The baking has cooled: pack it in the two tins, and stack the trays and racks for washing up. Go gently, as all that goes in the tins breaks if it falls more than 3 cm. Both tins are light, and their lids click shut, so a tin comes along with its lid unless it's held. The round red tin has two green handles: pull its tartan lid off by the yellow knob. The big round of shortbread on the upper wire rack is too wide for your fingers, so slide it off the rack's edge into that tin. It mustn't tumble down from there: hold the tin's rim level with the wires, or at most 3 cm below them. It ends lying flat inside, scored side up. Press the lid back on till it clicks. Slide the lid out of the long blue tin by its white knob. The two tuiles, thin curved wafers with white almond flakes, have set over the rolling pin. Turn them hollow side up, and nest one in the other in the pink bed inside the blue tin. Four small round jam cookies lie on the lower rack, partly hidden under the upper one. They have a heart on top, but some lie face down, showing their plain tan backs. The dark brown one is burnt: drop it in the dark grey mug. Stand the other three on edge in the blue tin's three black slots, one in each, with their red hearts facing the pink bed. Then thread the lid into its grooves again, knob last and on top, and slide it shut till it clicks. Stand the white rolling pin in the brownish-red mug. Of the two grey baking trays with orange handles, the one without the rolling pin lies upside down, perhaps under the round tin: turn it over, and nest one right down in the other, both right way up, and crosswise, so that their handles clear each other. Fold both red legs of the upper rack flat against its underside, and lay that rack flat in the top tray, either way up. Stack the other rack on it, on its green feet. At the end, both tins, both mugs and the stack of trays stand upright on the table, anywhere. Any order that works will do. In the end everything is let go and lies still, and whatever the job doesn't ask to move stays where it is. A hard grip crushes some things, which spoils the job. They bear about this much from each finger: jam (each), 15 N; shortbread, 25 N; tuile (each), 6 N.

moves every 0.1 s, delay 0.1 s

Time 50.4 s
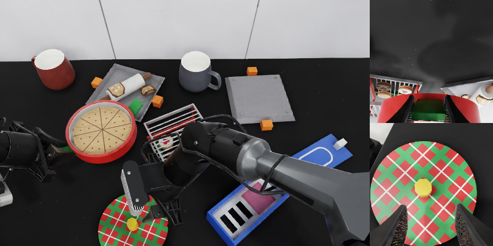C557 R479640289448583480462499592043 L440630313544582537433502574026

R499505493497499500500 L485547484501490501490
R500505493496500500500 L487543490501493501490
R500505493496500500500 L491533498502495501490
R500504493496500500500 L493527501501497501490
R500503494497500499500 L495522502
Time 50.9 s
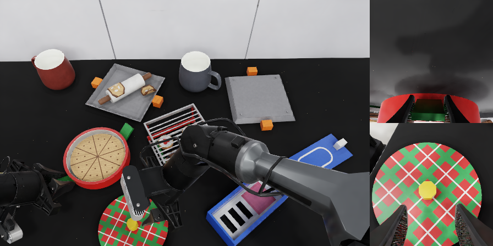C557 R478641288447582478460498592043 L436647306540581542426502567026

R500502496 L495521502
R500501498 L496515501
L496510500
L496507499
L497507498
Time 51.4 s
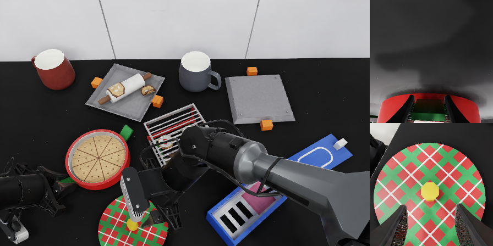C557 R478642288448582478460499591043 L436651308539581544425500567026

L496507498
L496506498
L497505499
L498503499
L499502499
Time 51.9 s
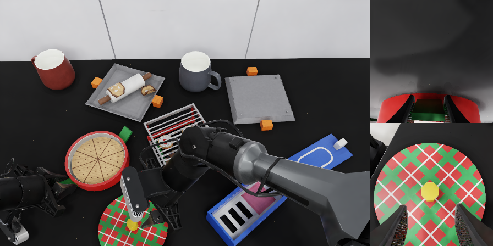C557 R478642288448582478460500592043 L435652307538581543425500566026

hold
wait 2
R494508497 L500500500500500500519
R488516494 L500500500500500500519
R486519494 L500500500500500500515
R486518497
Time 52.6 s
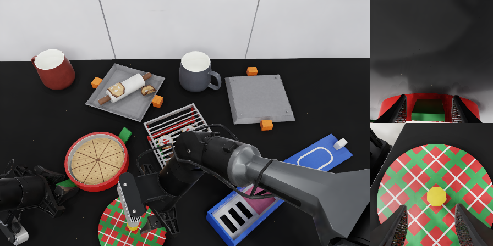C557 R477645285449582475459502591043 L435652307538582543425500566042

R487516500
R488514500
R492509501
R495504503
R497500504
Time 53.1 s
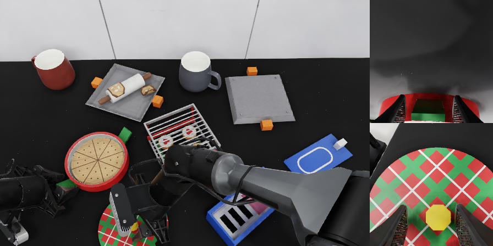C557 R473651284449582476460502591043 L435652307538582543425500566044

R498499503
R498499504
R498499503
R498499503
R499500502
hold
